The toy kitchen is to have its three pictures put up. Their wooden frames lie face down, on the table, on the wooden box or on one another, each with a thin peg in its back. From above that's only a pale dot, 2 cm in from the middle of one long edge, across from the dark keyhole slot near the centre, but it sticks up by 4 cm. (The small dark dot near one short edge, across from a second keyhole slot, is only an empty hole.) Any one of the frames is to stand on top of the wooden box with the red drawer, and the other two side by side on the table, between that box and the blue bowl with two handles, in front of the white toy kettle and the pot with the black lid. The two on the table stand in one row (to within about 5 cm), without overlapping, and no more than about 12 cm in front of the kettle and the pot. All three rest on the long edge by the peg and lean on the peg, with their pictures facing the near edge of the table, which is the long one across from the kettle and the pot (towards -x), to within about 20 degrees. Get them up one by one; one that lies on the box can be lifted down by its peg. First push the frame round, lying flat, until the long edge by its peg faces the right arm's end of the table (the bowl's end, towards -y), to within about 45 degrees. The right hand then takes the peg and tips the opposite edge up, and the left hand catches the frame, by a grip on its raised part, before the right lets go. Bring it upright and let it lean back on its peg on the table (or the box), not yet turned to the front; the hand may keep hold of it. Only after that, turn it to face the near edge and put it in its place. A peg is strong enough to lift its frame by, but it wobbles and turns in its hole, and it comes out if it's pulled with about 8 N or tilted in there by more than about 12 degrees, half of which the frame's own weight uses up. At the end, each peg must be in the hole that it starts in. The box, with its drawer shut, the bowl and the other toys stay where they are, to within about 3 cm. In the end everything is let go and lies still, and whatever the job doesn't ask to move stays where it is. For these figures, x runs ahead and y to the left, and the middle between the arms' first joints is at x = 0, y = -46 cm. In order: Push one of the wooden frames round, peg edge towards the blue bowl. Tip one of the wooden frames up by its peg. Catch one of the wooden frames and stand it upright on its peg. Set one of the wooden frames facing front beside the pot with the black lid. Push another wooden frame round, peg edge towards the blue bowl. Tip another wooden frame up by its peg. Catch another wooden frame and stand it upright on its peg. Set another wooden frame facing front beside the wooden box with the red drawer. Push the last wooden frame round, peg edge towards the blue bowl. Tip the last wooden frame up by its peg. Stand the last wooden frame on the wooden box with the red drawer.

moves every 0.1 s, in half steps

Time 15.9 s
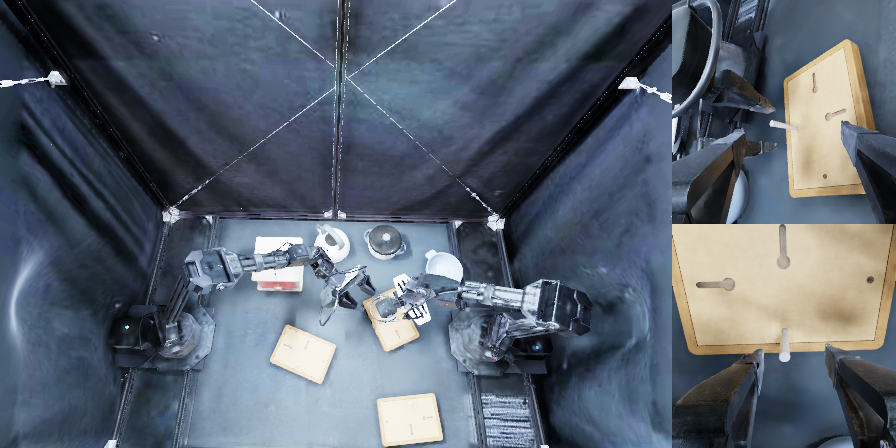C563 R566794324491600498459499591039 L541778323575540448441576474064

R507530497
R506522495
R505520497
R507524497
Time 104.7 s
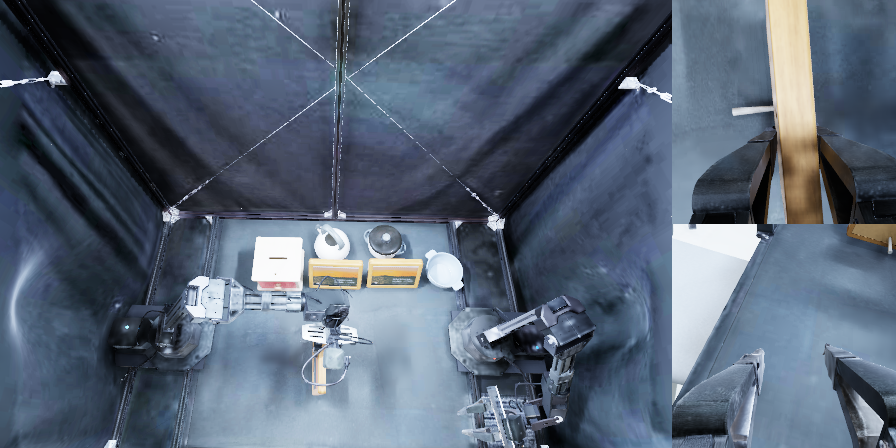C563 R597782246408537489479477595039 L503782287479588457403477502021

L495518509498500514490
L498516510498500514490
L496516511498498514490
L500512509498498510490
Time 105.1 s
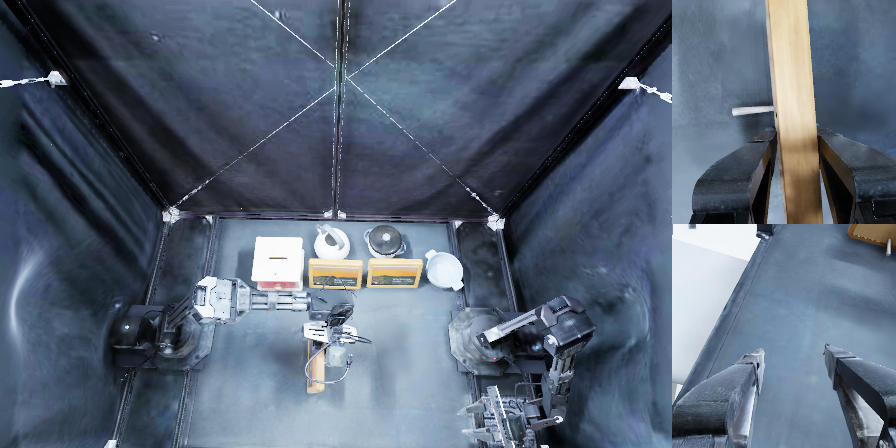C563 R597782246408537489479477595039 L501785288470585457406467501021

L503508505
L505504502
L505506502
L507504501
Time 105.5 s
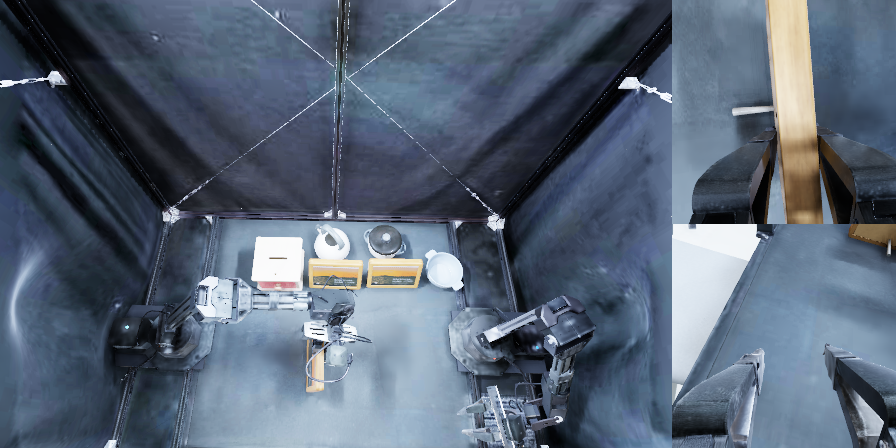C563 R597782246408537489479477595039 L501785289469585457406466501021

L507504501
L505502502
hold
hold
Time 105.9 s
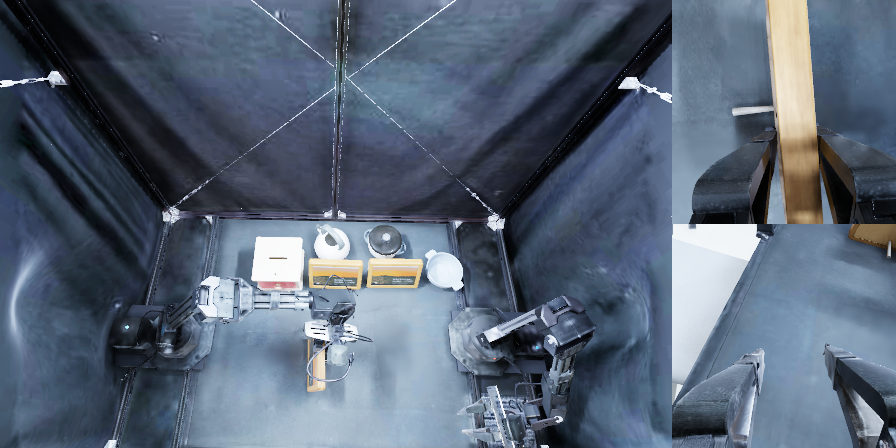C563 R597782246408537489479477595039 L502786289469585457406466501021

hold
L501500497499500498517
L499500498499500498517
L498500501502500499513
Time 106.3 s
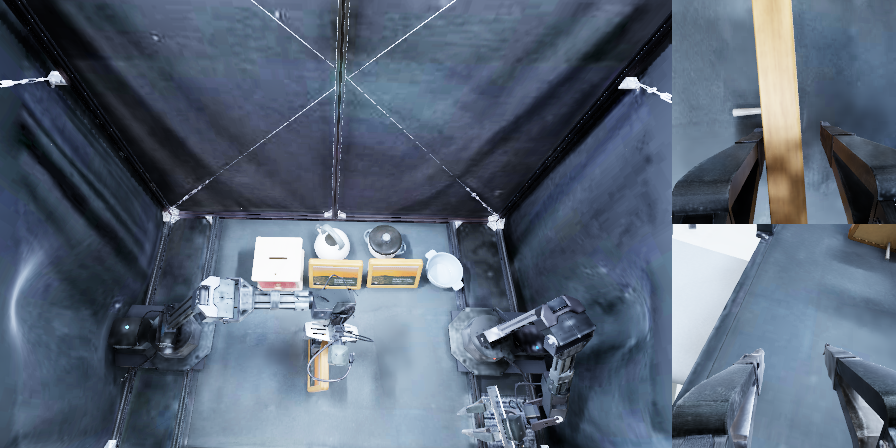C563 R597782246408537489479477595039 L502786289470584456406467501036

hold
hold
hold
hold
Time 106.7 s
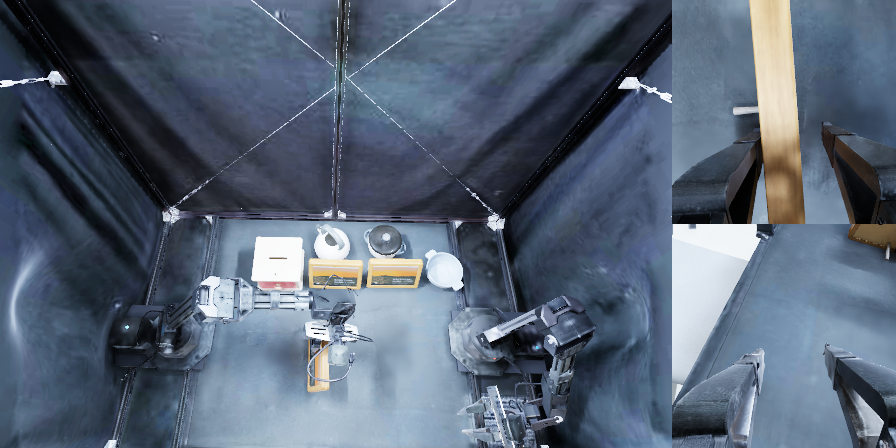C563 R597782246408537489479477595039 L502786289470585456406467501037

hold
hold
hold
hold
hold
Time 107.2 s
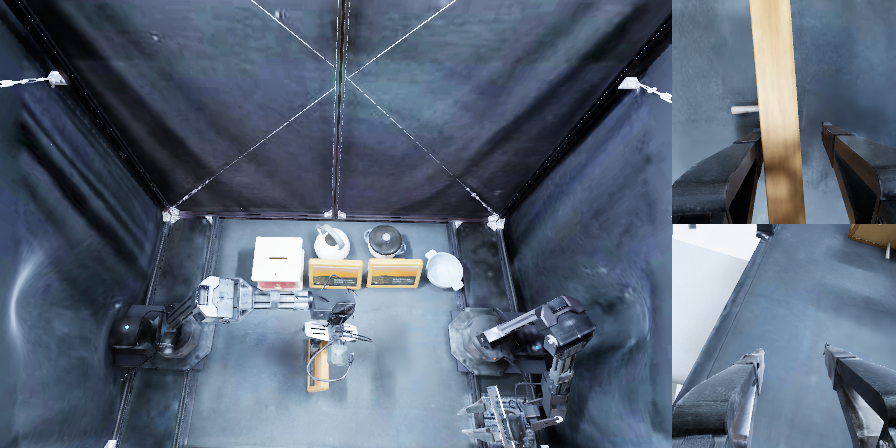C563 R597782246408537489479477595039 L502786289470585457406466501038

L501498497500500500471
L500502500498500501471
L500500500498500501483
L502500499500500500489
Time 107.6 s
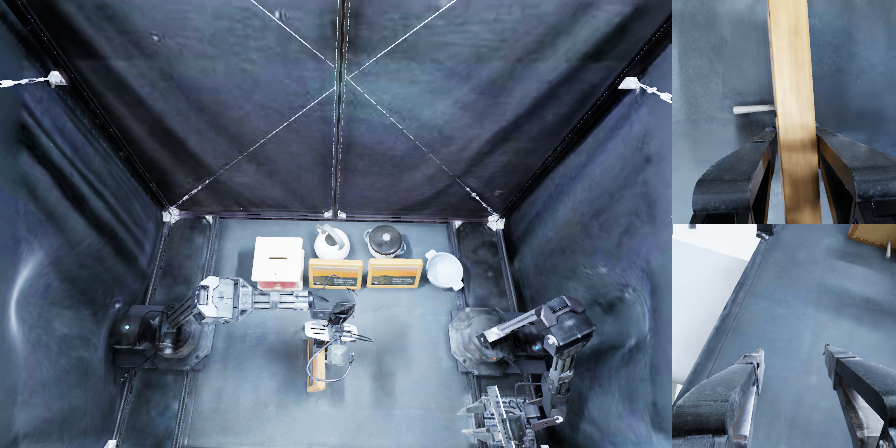C563 R597782246408537489479477595039 L502786289470585457406467501021

L502500499500500500488
L502500499500500500488
hold
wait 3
L493476517500486500490
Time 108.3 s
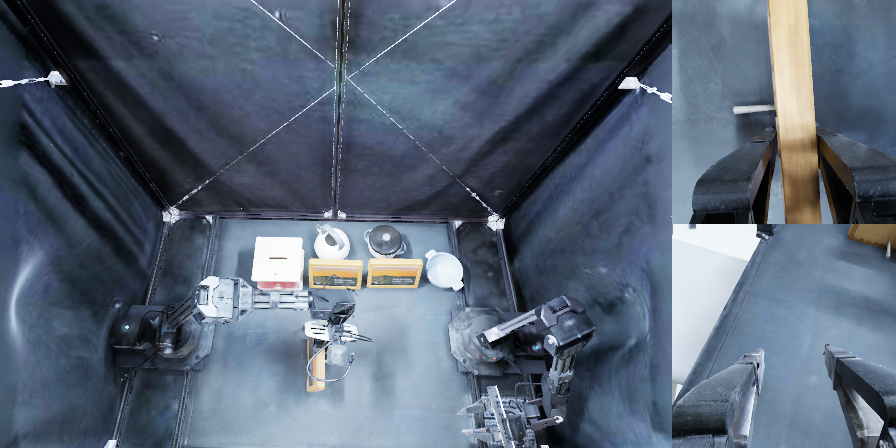C563 R597782246408537489479477595039 L502786289469585457406466500021

L482450531500472500490
L472438547499460498490
L469442559499454498490
L463456562499452498490
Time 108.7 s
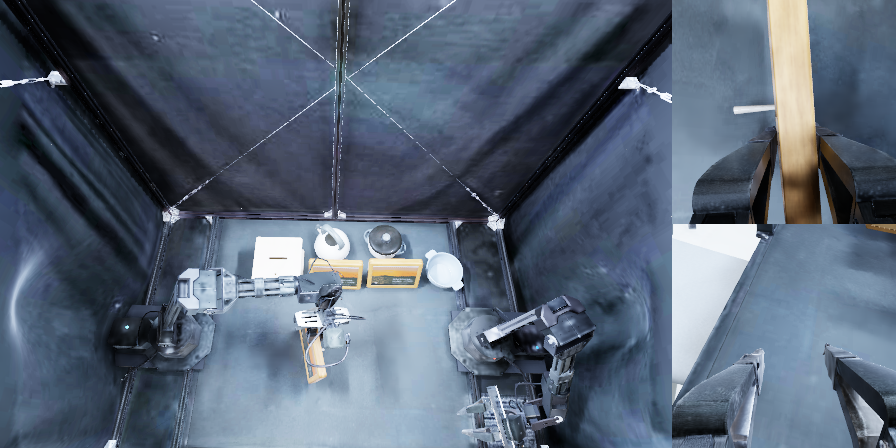C563 R597782246408537489479477595039 L498778295478585452407466483021

L459462562499454498490
L457466563499454498490
L458468560498454501490
L458470560500454500490
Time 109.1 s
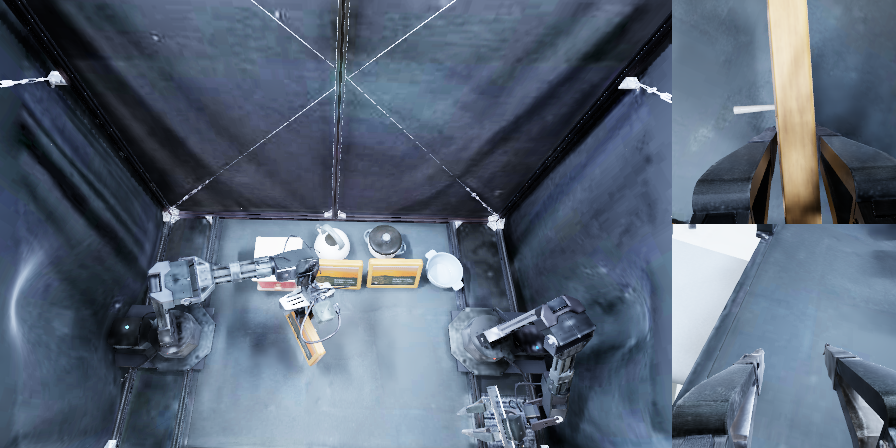C563 R597782246408537489479477595039 L491770308495585448417467455021

L458472560500454500490
L457472558500454500490
L457472558498454501490
L457474558498454501490
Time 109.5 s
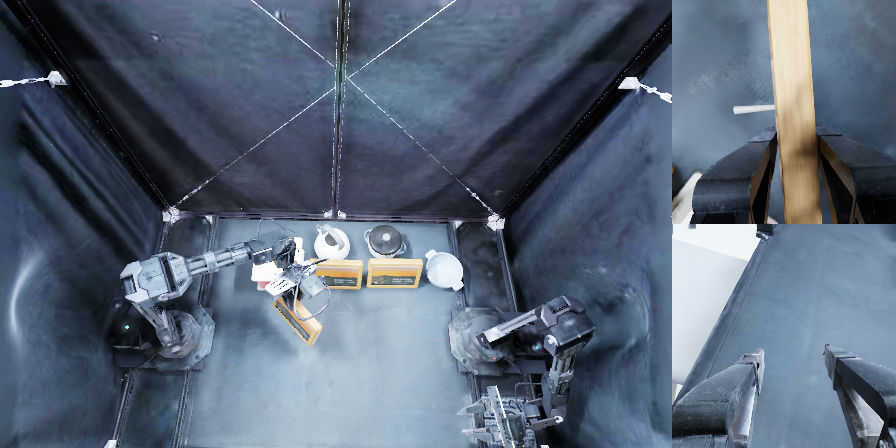C563 R597782246408537489479477595039 L484764318509585448432467434021

L460476559498454501490
L459476558498454501490
L459476558498454501490
L459478558498454501490
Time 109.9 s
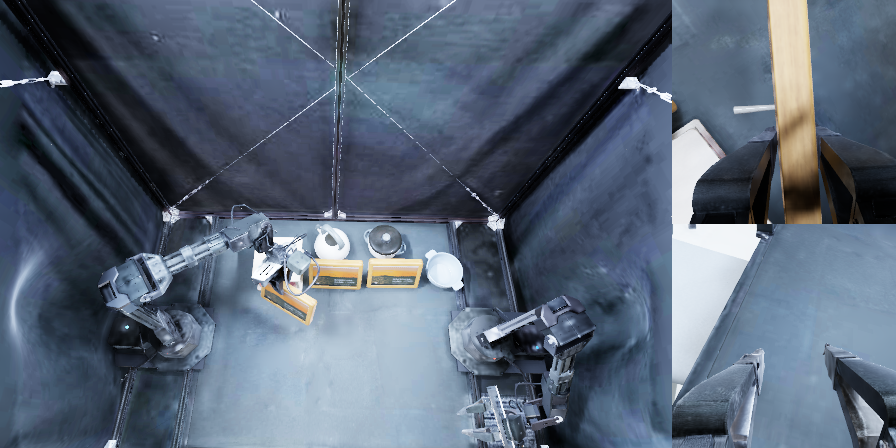C563 R597782246408537489479477595039 L477759328523585453452468418021

L461478557497454499490
L460478555498454501490
L461478557498454501490
L463482558498454501490
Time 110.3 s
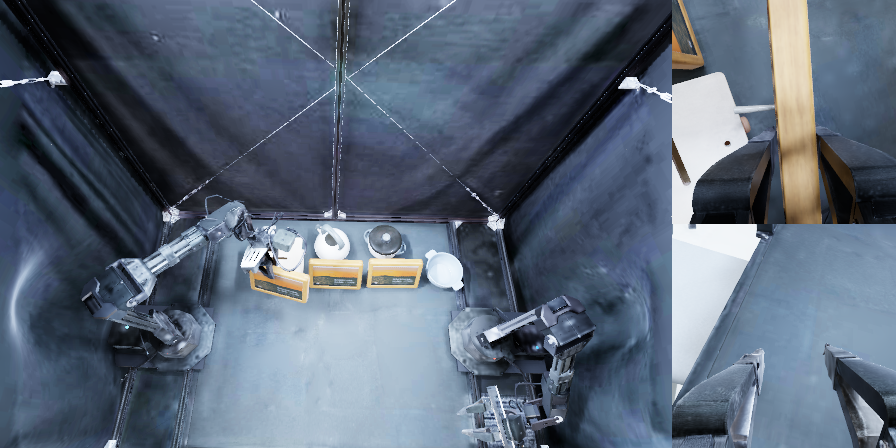C563 R597782246408537489479477595039 L470753338535585461476468408021

L464484559498454501490
L470490568498462501490
L478498569498472501490
L485502561498480501490
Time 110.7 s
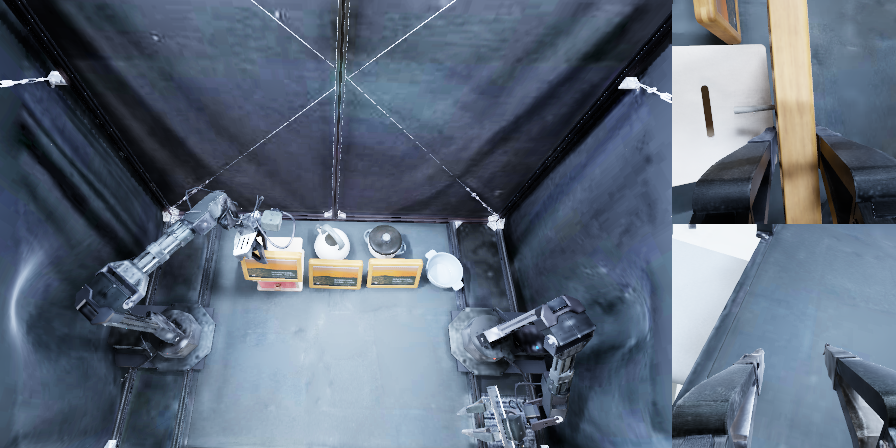C563 R597782246408537489479477595039 L465751347542585468494468406021

L495514549497488499490
L501526539
L504528536
L506526530
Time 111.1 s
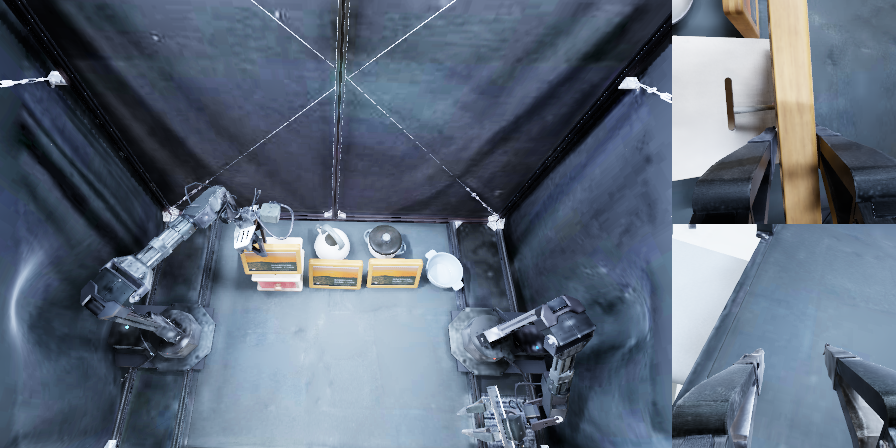C563 R597782246408537489479477595039 L464753354543585470498467406021

L504524527
L503520525
L503520525
L506518526
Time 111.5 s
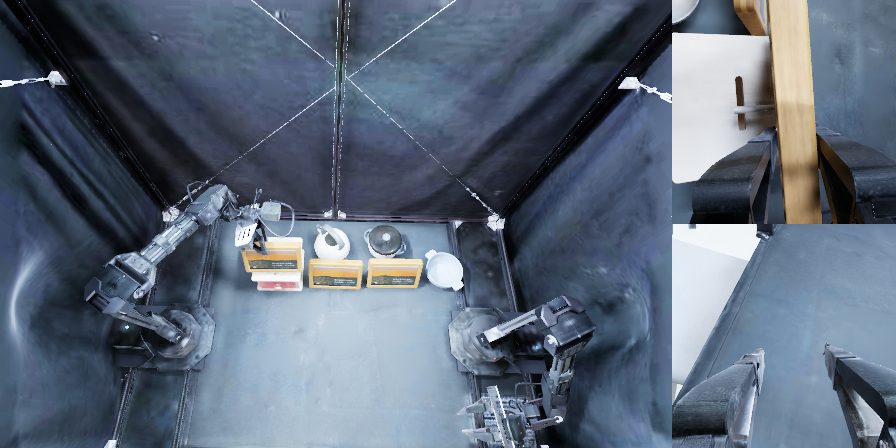C563 R597782246408537489479477595039 L464756356543585470498467406021

L505518524
L503514521
L503510516
L504508513
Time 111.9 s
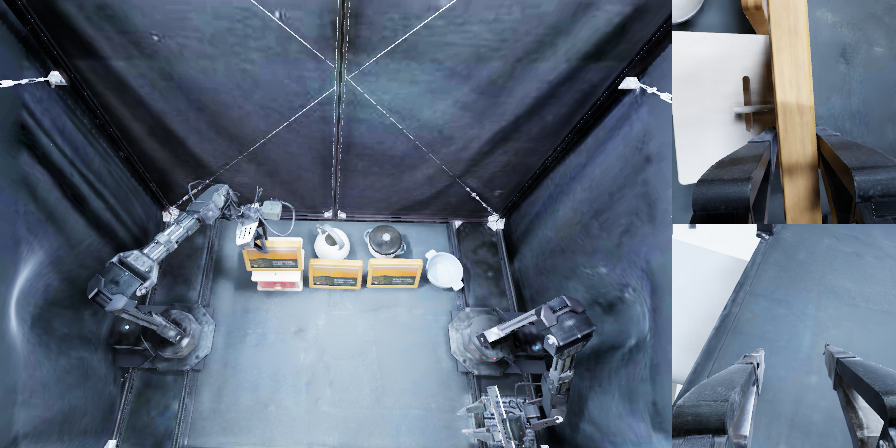C563 R597782246408537489479477595039 L464757358543585470498467406021

L503506512
L503506512
L503506512
L502506508
L503502505
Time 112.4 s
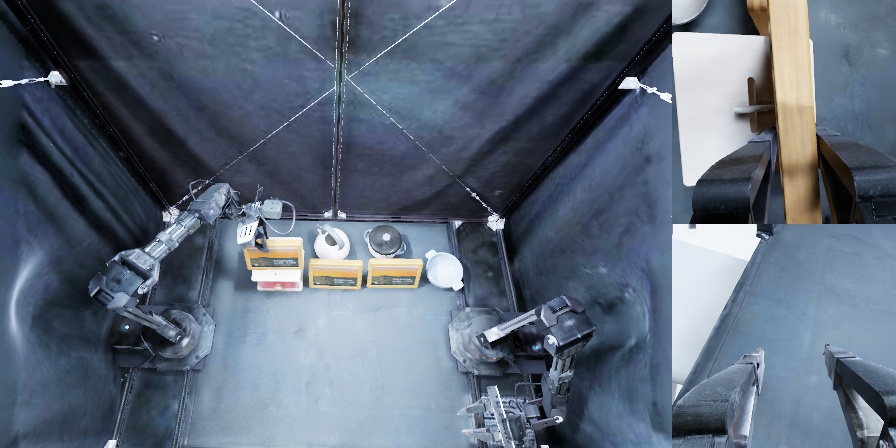C563 R597782246408537489479477595039 L464758359544585470499467406021

hold
hold
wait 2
L500500500500500500520
L500500500500500500520
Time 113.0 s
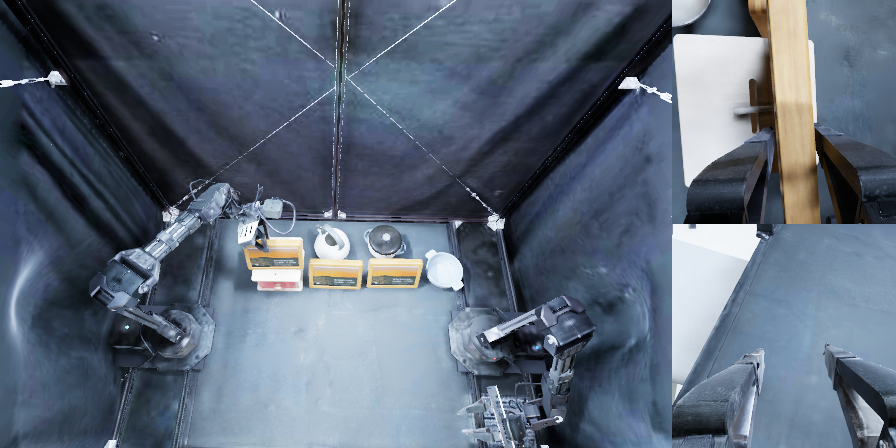C563 R597782246408537489479477595039 L465758359544585470499467406032

L500502500501500502514
L497502499
hold
hold
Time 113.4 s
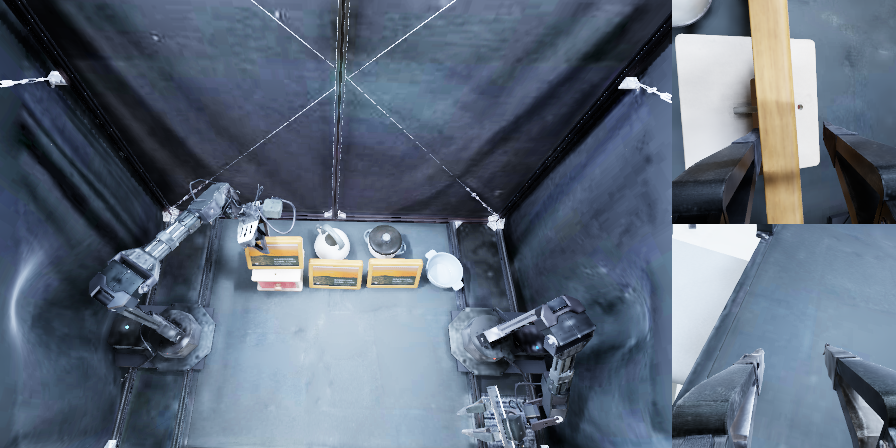C563 R597782246408537489479477595039 L464758359544585470499467405040

L499504498
hold
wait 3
L499466512
L498432523
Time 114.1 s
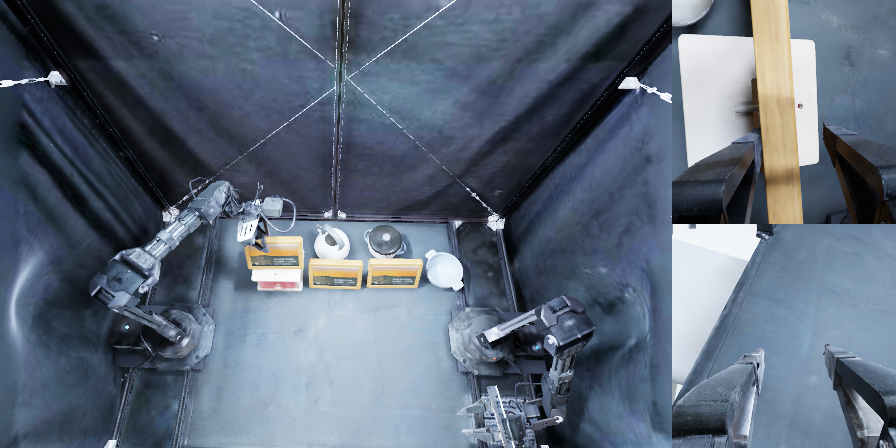C563 R597782246408537489479477595039 L465755360543585470499467405040

L492408524501502497500
L485402520
L479410488508502494500
L477418458515504490500
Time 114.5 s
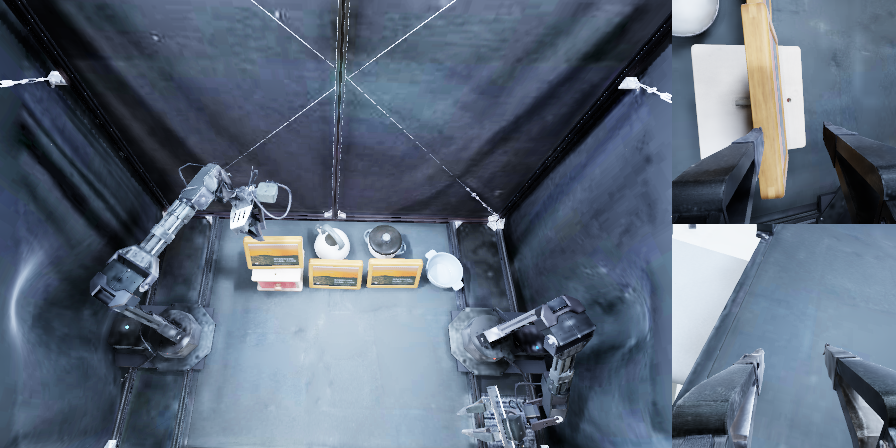C563 R597782246408537489479477595039 L462739361544585472497470405040

L474424433521504488500
L471432421519506489500
L479464443510504493500
L491488471
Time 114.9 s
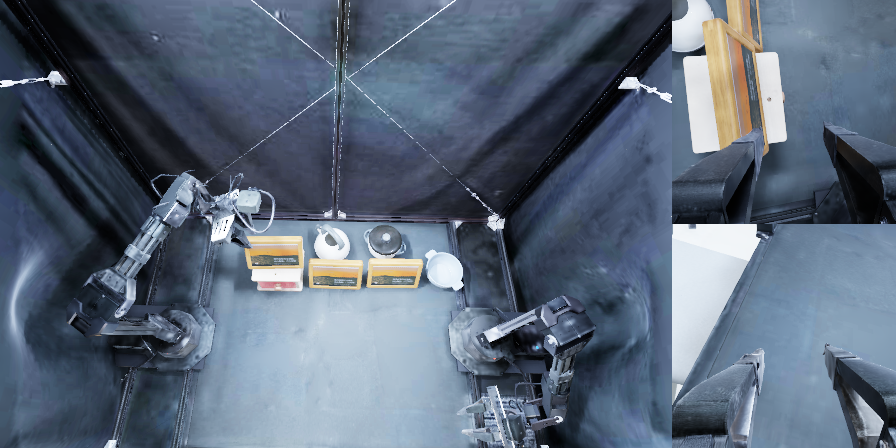C563 R597782246408537489479477595039 L458728351549585480493481402040

L497504490
L498508496
L498508496
L500508496
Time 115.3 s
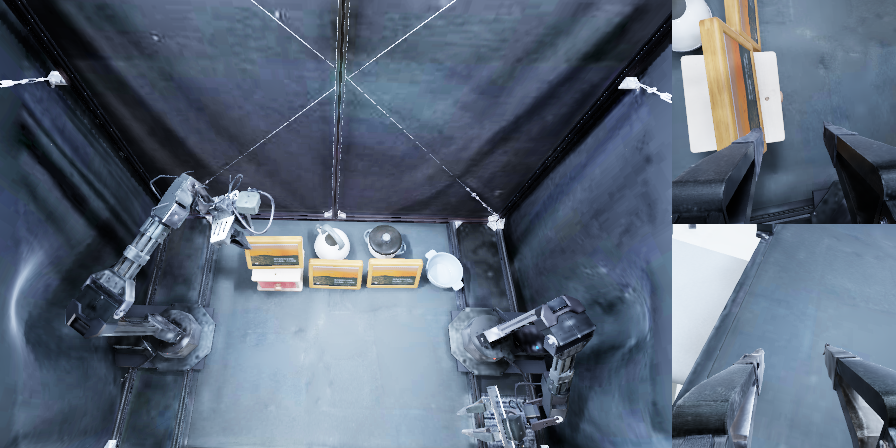C563 R597782246408537489479477595039 L458728351549585480493480402040

L500504496
hold
hold
hold
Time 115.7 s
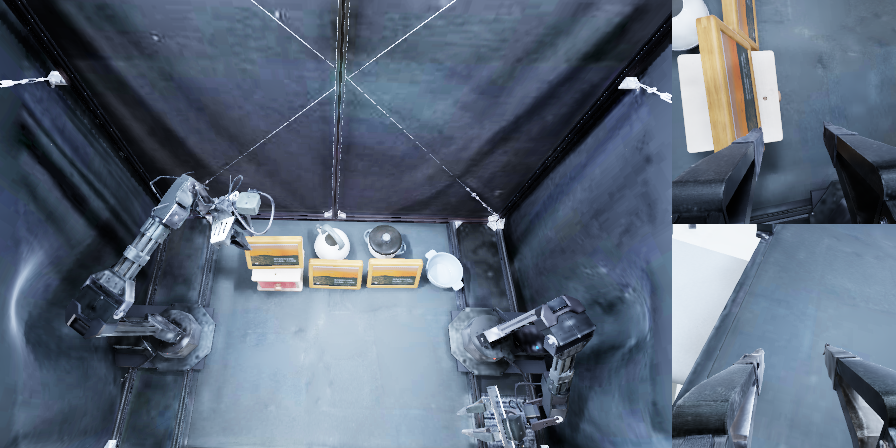C563 R597782246408537489479477595039 L458729350549585479493480402040

hold
hold
hold
hold
